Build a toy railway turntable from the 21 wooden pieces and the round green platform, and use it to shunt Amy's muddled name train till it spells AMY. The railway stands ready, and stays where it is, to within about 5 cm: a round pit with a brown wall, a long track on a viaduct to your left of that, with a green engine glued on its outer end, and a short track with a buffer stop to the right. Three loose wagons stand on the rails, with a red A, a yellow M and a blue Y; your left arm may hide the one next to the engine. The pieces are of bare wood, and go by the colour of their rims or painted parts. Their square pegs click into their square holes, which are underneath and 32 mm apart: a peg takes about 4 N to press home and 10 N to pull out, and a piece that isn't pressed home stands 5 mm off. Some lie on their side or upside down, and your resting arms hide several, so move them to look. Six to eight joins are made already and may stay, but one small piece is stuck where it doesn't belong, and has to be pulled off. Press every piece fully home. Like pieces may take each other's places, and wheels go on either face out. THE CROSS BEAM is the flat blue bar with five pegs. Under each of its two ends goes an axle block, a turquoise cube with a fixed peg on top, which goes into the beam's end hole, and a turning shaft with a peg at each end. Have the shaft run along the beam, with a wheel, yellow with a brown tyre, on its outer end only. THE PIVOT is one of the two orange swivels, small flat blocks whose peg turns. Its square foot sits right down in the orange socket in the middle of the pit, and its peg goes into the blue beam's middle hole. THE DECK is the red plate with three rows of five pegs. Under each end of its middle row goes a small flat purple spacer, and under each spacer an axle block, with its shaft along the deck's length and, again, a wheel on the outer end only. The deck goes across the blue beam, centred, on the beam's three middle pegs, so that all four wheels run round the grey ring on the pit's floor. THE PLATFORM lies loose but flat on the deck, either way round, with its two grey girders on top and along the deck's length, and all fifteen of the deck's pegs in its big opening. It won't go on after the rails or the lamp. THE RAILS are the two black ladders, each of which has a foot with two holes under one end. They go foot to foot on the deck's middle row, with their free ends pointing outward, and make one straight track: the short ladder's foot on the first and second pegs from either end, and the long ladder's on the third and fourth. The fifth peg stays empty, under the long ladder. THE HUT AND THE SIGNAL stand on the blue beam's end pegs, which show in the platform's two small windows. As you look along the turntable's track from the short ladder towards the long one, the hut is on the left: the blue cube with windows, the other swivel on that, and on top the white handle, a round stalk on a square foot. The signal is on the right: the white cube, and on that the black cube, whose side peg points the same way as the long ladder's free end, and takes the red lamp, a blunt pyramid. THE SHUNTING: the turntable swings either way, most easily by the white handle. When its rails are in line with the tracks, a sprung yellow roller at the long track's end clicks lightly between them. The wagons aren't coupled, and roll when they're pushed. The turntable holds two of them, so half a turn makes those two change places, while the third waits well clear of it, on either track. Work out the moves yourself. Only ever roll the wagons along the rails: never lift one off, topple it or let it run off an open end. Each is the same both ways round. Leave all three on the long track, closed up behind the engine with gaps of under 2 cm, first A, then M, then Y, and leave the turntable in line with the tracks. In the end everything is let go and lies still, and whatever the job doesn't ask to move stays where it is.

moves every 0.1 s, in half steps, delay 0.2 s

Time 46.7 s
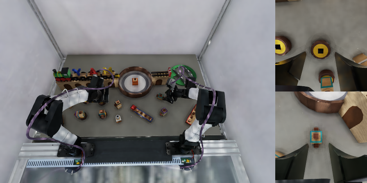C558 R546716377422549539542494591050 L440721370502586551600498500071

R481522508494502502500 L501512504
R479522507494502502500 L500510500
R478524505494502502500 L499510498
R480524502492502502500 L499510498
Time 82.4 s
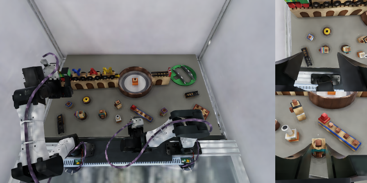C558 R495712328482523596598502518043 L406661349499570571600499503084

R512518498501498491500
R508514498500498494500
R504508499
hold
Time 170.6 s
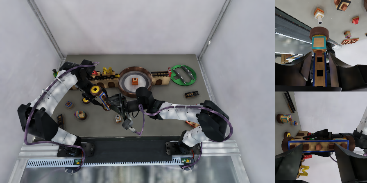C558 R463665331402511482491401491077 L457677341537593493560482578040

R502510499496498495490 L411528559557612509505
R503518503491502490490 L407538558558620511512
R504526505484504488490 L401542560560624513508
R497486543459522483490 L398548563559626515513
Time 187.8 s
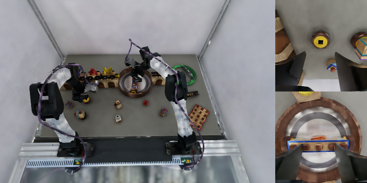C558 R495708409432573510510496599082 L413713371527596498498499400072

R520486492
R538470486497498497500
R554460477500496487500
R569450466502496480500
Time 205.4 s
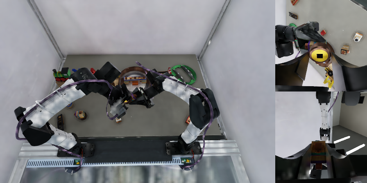C558 R489668337416531456545496411031 L489660336561579495427554458052

R505504496 L505504503
R505506496 L505504503
R505506496 L505504503
R505506496 L505504503
R505504496 L505504503
R504502499 L503502503
L501500504
L501498504
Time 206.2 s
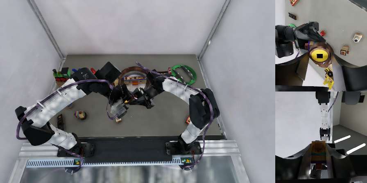C558 R490669337416530456545494411031 L490660336560580494426553458052

hold
hold
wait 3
L500500500500500500514
L497500499498500501513
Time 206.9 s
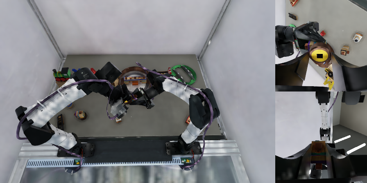C558 R490669337416530456545494411031 L490660336560580494426553459052

L497500497498500501512
R500504500 L494500494
R501508502505500494490 L482486491498502501500
R501508502505500494490 L472476490
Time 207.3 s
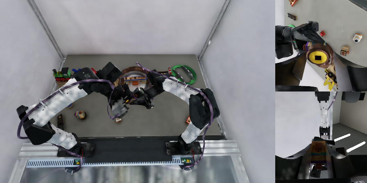C558 R490668337415528455545494411031 L490661336560580494426552458064

R501508502505500494490 L465466490
R499508503505500494490 L461456489
R499510503505500494490 L458452494
R499512503504500492490 L458454494
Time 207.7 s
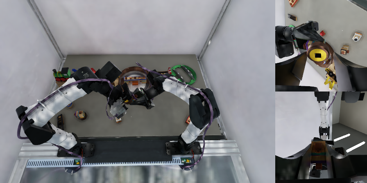C558 R490668336415528455546494411031 L489659336559580494425553460064

R496502501523496493490 L469466493496498499500
R494494502541494491490 L479480492
R486524502579484490490 L484492488
R479562500608476490490 L484492490
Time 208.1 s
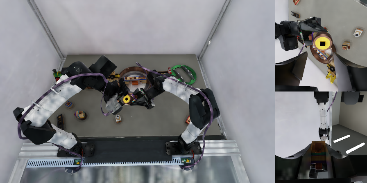C558 R490668336416532456546498411031 L486653338560580495426554460064

R477592501620470490490 L484490490
R478606511627468490490 L484490490
R482608524626470488490 L486490490
R485608534628472487490 L486488490
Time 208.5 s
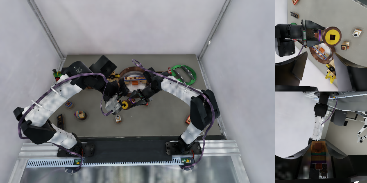C558 R487676334423554465558535426031 L486654337560580495425553460064

R484598549630472487490 L487490492
R484588562632472488490 L489490493
R482574577632476488490 L492494494
R482564585634478488490 L496494495
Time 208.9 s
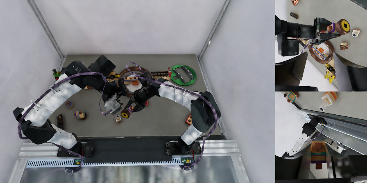C558 R486691335432572486571561464031 L485653337560580493425552459064

R483546595634482488490 L499494496
R481532602637484489490 L499494498
R483510608639490488490
R484494612639496488490
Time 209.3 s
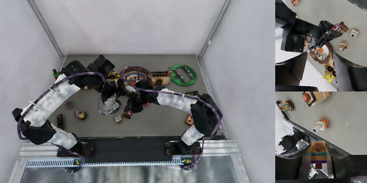C558 R485702341437576516578562510031 L484653336560580493426552459064

R491474607636504487490
R497456604635510490490
R509446589623516491490
R517440574613520492490
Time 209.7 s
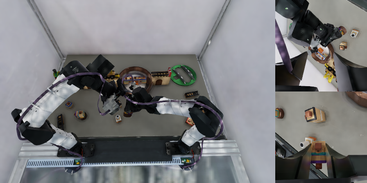C558 R485708349440564549579538547031 L484652336560580493426553459064

R523438560593524496490
R526440549579524498490
R522444537562524504490
R520452530549522508490
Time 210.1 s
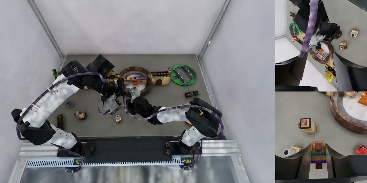C558 R488707354445543571581509558031 L484652336560580493426553459064

R517496520531518505490
R516540512518514503490
R514540510511512503490
R511520509510512505490
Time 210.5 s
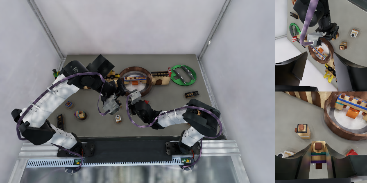C558 R489707355448533579583499556031 L484652336560580493426553459064

R502480514512512513490
R497462516514512517490
R500470513512510513490
R502474512510510512490
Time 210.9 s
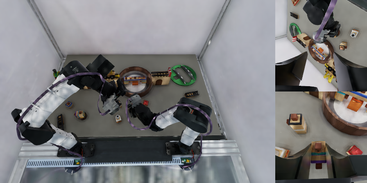C558 R491713355449535578583496556031 L484652336560580493426553459064

R504476511509510510490
R503484510507508508490
R504490505504506505490
R501496502
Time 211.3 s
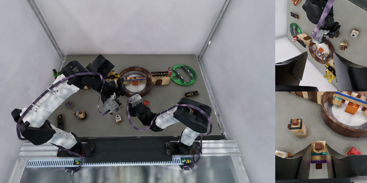C558 R491710356451530582585497553031 L484652336560579494426553459064

hold
R499504498
R499506498
R499506498
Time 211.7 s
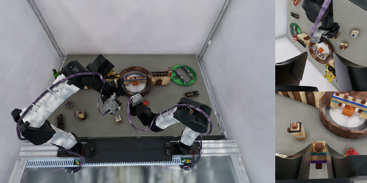C558 R491709357452528583586498551031 L484652336560579494426553459064

R499506498
R499504498
R499504498
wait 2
R494506500504498505490
R490510503509500510490
R490514501507500510490
R492508500507500508490
R493490504507500508490
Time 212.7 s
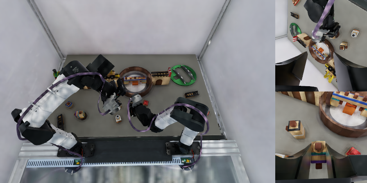C558 R491714356452529583586497551031 L484652336560579494426553459064

R493490504506500506490
R497500503
R501506502502500499490
R503504501
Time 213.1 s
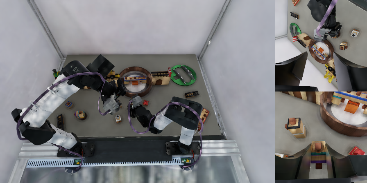C558 R490714356451527583586499551031 L484652336560579494426553459064

R502500499501500497515
R502500499501500497515
R502500499501500497514
hold
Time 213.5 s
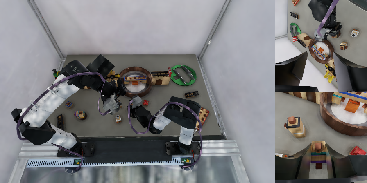C558 R490715356451526583586499551043 L484652336560579494426553459064

hold
hold
hold
hold
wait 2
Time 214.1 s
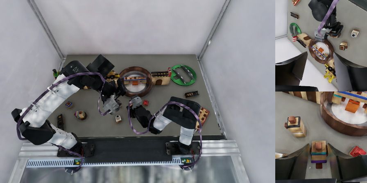C558 R490715356451527583586498552045 L484652336560579494426553459064

hold
R514494490499502496500 L495514510473462508500
R525490478498504494500 L490526522447426517500
R528480470498504494500 L491534530431402521500
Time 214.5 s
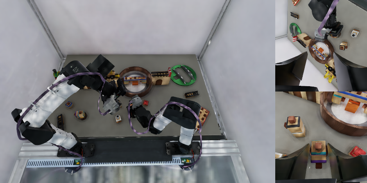C558 R490715356451527583586498551045 L484653336560580493426552457064

R526466469 L491532530429394522500
R525464473 L484532524432392523500
R527470473 L484528515434392523500
R534488468490506495500 L485530513434392523495
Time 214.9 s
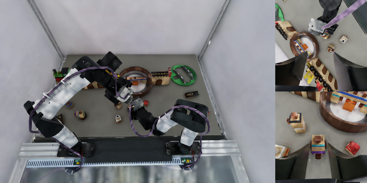C558 R494711351451527583586495552045 L485660342554584493451525417064

R539502465485508492500 L486534510436392524495
R574508502465538501500 L490536507439390525494
R607512542448568508500 L494536506441390525500
R642512573439594513509 L498536507443390526500
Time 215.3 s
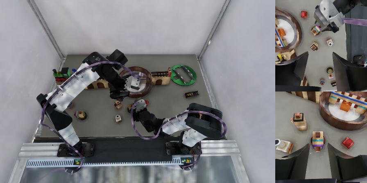C558 R498707346453530583586497550045 L485667346547588492496494400059

R658504583440606515509 L500536508446388527500
R670510560442608514515 L504538511448388529500
R679518539443608511509 L505542511448388529500
R682512519450610514514 L509544514453386529495
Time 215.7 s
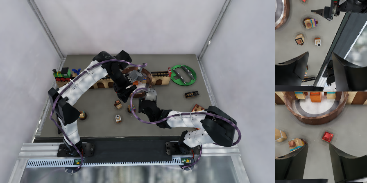C558 R518706360490550586599512505055 L485675348539591490546471416057

R679504509457612516508 L512548517455386531495
R672502493462612518513 L517554520458386532500
R669502483466614519508 L520562523460386533500
R661502467470614518513 L520570530463384535500
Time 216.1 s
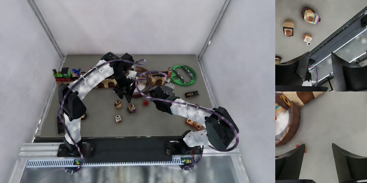C558 R544706366529567569585514450069 L487683349531594486584466458052

R651500455472614519508 L518578532465384536500
R641500442476614518507 L514586533468386539500
R634498431478616517500 L514590533470388539500
R625498417481618514500 L508582527475406535500
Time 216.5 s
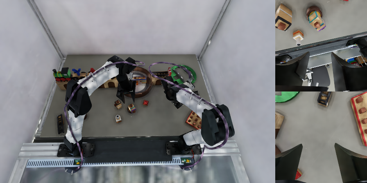C558 R569706364554576537544512411082 L490695353522596482597479511052

R618498409483618512500 L503574522478422532500
R608498397483616507500 L496544514488452521500
R600500391483616505500 L492522507493476513500
R581502397482600503500 L488506502498490507500
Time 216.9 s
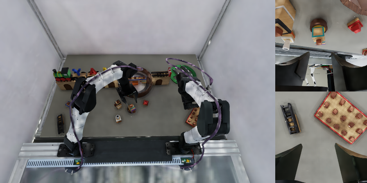C558 R589706355561580499488507401083 L492707356516596478587497549052

R565504406484584503500 L488498502499496504500
R534500433487554504500 L487498500499498504500
R512494457491532505500 L487498500497498505500
R497490476493516504500 L487498500498498507500
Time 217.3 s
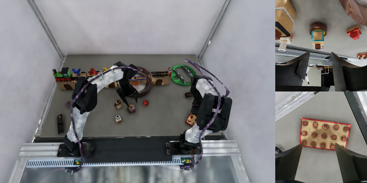C558 R602708343553579469448502415083 L492708356516596478586497552052

R492490481493510504500 L489498497497498505500
R495490483493510504500 L491498497
R495490483493508504500 L492496496
R495490485493506504500 L494496495
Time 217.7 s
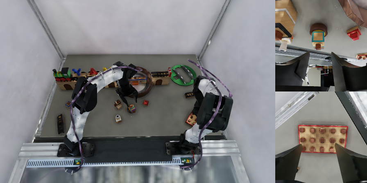C558 R602708341552579467444502417083 L491708356515596479585498552052

R495494485493504504500 L497498497
R496496489494502502500
R498500492
L503498501
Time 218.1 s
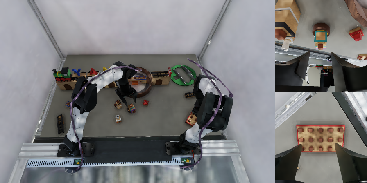C558 R601707340550579464442499419083 L490708355514596477585500552052

L503498501
L503498503
hold
hold
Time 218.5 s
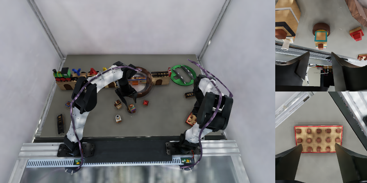C558 R601707339549579463442498419083 L490708355514596477585500553052

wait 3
R504514505502500499500
R506524506504500499500
R506526506
R504530501
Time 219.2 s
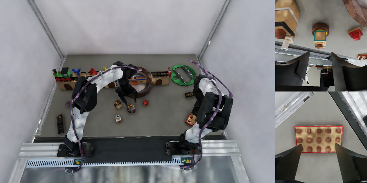C558 R602708340550579464442499419083 L490708356514596477585500553052

R502532493
R501534489
R500532487
R500530485496500501500
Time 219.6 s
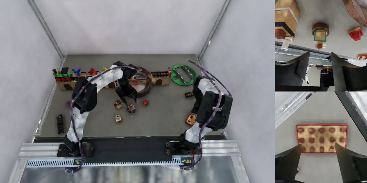C558 R602711341550579465441501419083 L490708356514596477585500553052

R499528484494500502500
R499526484494500502500
R497520484494500502500
R498514486
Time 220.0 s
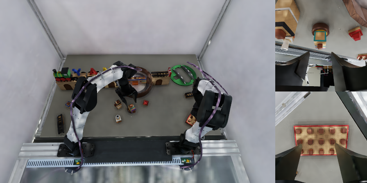C558 R602714341550579464441501419083 L490708356514596477585500553052

R498512486
R498512486
R498512488
R498508488
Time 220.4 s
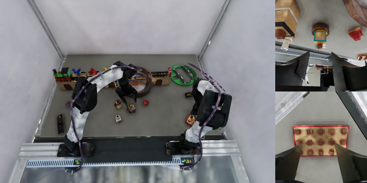C558 R602714340550579464441500419083 L490708356514596477585500553052

R500504494
hold
hold
hold
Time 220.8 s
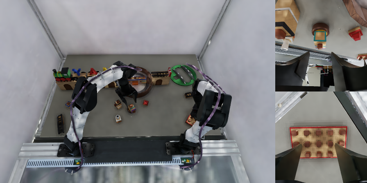C558 R602715339549579463441499419083 L490708356514596477585500553052

hold
R501506502
R501512504
R503512503
R503514503
R501514504
R500518500
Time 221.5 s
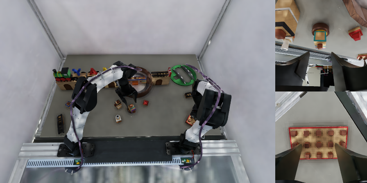C558 R602717339549579463441498419083 L490708356514596477585500553052

R499520496
R499514498
R501506502
R501502504
